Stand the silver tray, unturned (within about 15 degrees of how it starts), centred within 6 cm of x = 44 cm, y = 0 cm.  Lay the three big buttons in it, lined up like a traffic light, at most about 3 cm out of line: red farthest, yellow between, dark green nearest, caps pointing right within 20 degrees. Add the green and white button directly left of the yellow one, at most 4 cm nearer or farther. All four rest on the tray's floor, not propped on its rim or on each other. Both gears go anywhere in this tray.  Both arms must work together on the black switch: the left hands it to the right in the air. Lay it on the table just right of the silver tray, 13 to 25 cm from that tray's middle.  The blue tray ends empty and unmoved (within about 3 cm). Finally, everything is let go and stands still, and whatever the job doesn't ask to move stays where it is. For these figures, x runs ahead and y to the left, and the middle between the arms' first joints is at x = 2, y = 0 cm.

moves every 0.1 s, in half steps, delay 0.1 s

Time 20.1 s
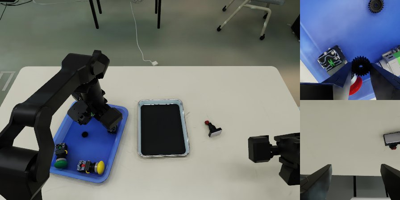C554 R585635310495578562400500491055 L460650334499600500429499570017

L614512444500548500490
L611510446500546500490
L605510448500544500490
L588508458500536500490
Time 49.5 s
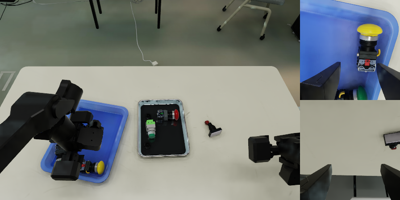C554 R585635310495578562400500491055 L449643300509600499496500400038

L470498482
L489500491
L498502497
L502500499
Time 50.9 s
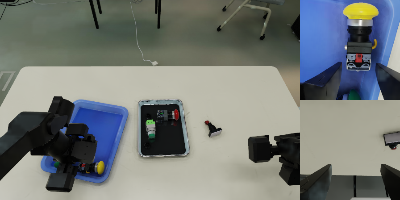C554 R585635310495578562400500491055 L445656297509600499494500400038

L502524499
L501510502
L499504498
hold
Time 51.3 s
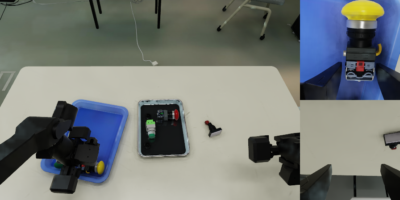C554 R585635310495578562400500491055 L446659297509600499494500400038

hold
L500500500500502500462
L500500500500500500462
L500500500500500500472
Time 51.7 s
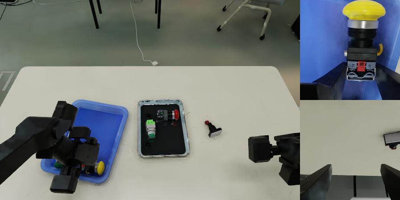C554 R585635310495578562400500491055 L446659297509600499494500400028

L500500500500500500473
L500500500500500500473
hold
L500486500
L500474500
L505438504
L510412503
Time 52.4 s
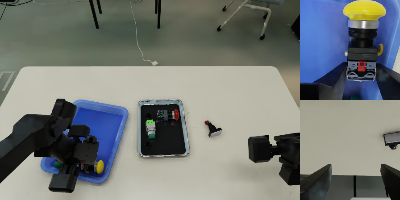C554 R585635310495578562400500491055 L446655297509600500494500400027

L550428529504500499490
L588462548503498498490
L613486560
L614494561502496496490
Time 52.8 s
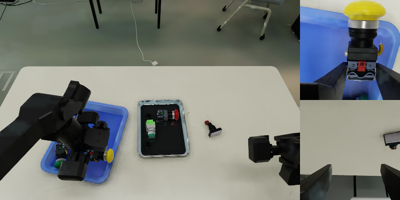C554 R585635310495578562400500491055 L460644305510599501495501400027

L613498560503496498490
L614498561503496498490
L614496561503496498490
L613498560500496497490
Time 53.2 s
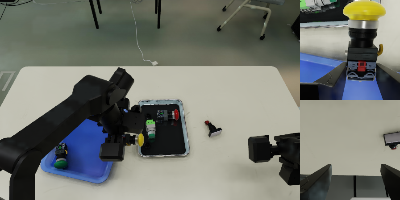C554 R585635310495578562400500491055 L483644317511599503497503400027

L609496558503496498490
L602496555
L586498545502498499490
L570496536500498497490
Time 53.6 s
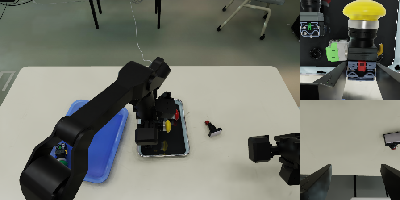C554 R585635310495578562400500491055 L504644327512599504499504400027

L544498525
L529498516
L515498507
L504500502
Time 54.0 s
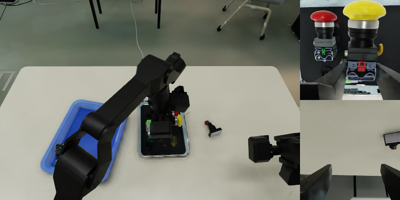C554 R585635310495578562400500491055 L510644331513599504500504400027

hold
hold
hold
hold
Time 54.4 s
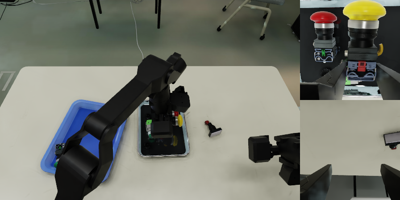C554 R585635310495578562400500491055 L510645331512599504500504400027

hold
L500508500498498501490
L502520499497500502490
L500542497495500503490
L500562497493500505490
L499556498495500503490
L500544500
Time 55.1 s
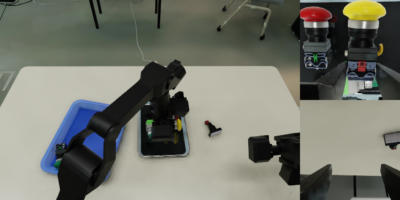C554 R585635310495578562400500491055 L510653331510599501501501400027

L500528500
L500520500
L500512500
hold
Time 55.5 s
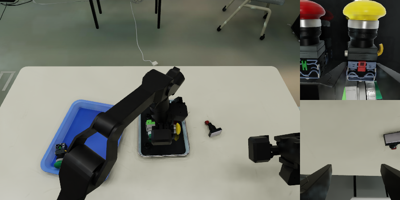C554 R585635310495578562400500491055 L510658331510600501501500400027

hold
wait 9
L500500500500500500514
L500500500500500500510
L500500500500500500509
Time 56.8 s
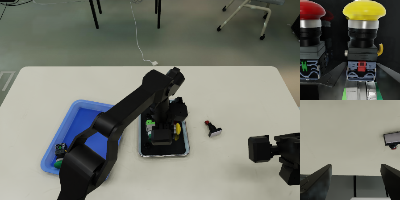C554 R585635310495578562400500491055 L510659331510599501501501400034

hold
hold
hold
hold
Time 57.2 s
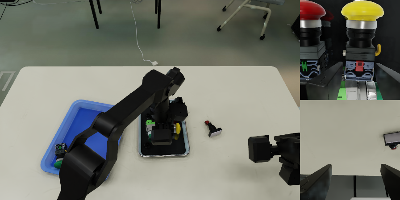C554 R585635310495578562400500491055 L510659331510599501501501400036

hold
L499484498
L496468498
L471444491504510499500
L446428486509520499500
L404452472508538501500
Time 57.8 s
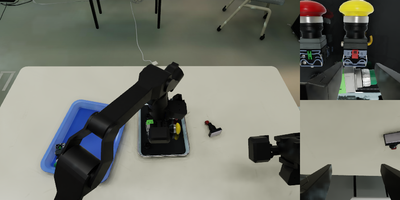C554 R585635310495578562400500491055 L507651330511599502496502400036

L377484462507552507500
L367506454504560509500
L368504456504560509500
L367502454504560509500
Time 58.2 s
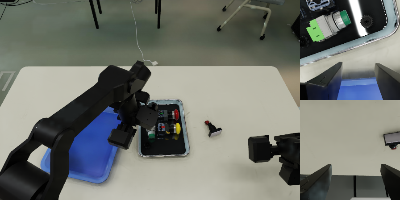C554 R585635310495578562400500491055 L483646322508600502462505408036

L367500454504560509500
L367500457503560508505
L366502455501560509505
L371500456501560509500
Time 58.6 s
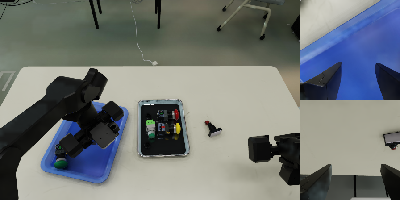C554 R585635310495578562400500491055 L457646313504600501427504432040

L375498458500558507500
L394498465499548506500
L413500471499540506500
L446502479499526506500
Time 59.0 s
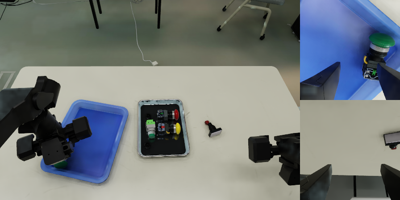C554 R585635310495578562400500491055 L433645306500600500407500463042

L464500487500516503500
L485500493500506500500
L495500496
hold
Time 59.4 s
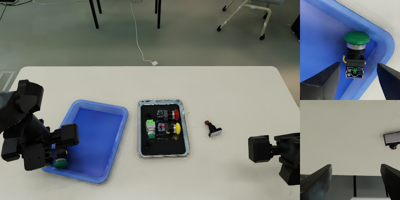C554 R585635310495578562400500491055 L427645303499600500404499472042

hold
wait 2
L500510500
L500522500500502500500
L498546501
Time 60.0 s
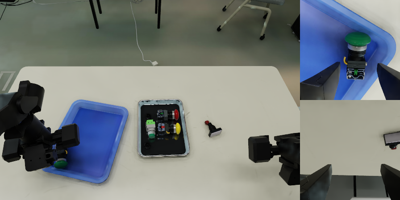C554 R585635310495578562400500491055 L427647303499600500404499472042

L500564500500504500500
L499562498
L500550500
L500534503
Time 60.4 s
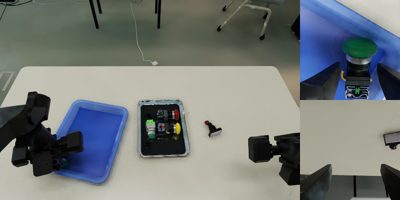C554 R585635310495578562400500491055 L427657303499600500404499474042

L501524502
L500512500
L500506497
hold
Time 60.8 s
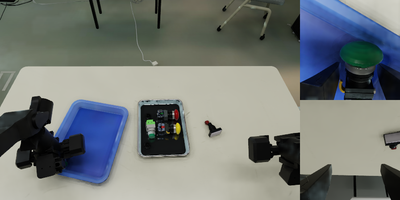C554 R585635310495578562400500491055 L427661303499600500404499474042

hold
hold
L500500500500500500460
L500500500500500500460
L500500500500500500472
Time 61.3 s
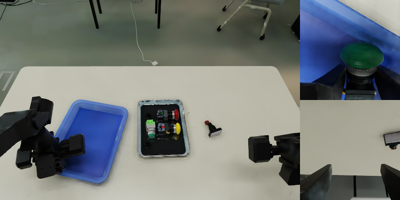C554 R585635310495578562400500491055 L427661303499600500404499474028

L501500502500500500474
L498500501500500500474
L498500501500500500474
L502486499
L500470500
L508432504500496500490
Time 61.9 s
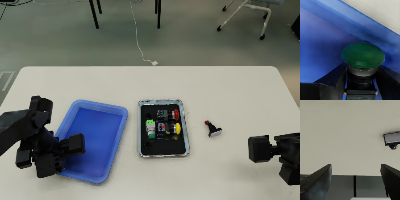C554 R585635310495578562400500491055 L427660303499600501404499474027

L514402500500494500490
L565426508502474499490
L611468515500456497490
L635492522502444499490
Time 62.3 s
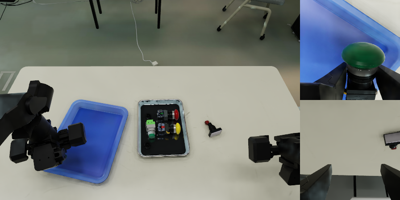C554 R585635310495578562400500491055 L439646305499600501409500459027

L636498519500444497490
L636500519500444497490
L637500521500444497490
L637498521500446497490
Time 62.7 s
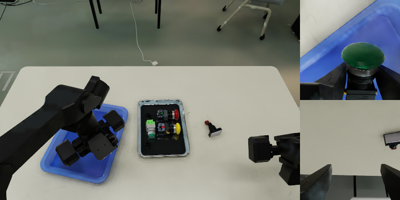C554 R585635310495578562400500491055 L463646308500600501428501431027

L636500519500444497490
L636500519499444496490
L636498519499444496490
L633498519499446496490
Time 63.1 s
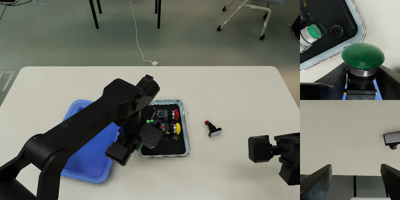C554 R585635310495578562400500491055 L490646313501600502459502409027

L629498519500446497490
L609498516500456497490
L588498514500464497490
L557498508499478498490
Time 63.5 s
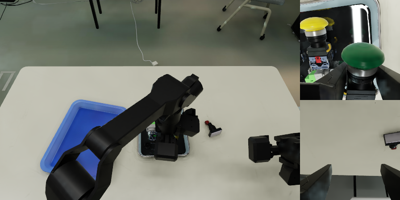C554 R585635310495578562400500491055 L514647316502600503491503400027

L536500506500486500490
L515498504500492500490
L504498502
hold
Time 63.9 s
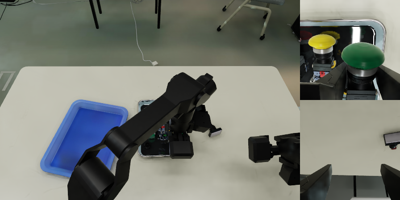C554 R585635310495578562400500491055 L521647317502600503500503400027

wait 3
L500510500498500501490
L500522500498500504490
L502542499496500505490
L501560502
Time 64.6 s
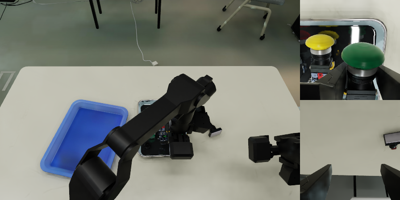C554 R585635310495578562400500491055 L520649317500600501501501400027

L501556502
L500544500
L501528502
L501518502
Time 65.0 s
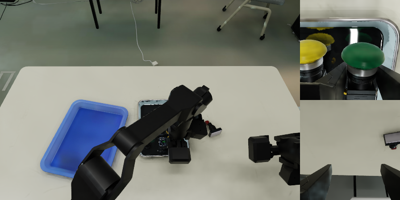C554 R585635310495578562400500491055 L520660317499600500501500400027

L502508499
L499504498
hold
hold
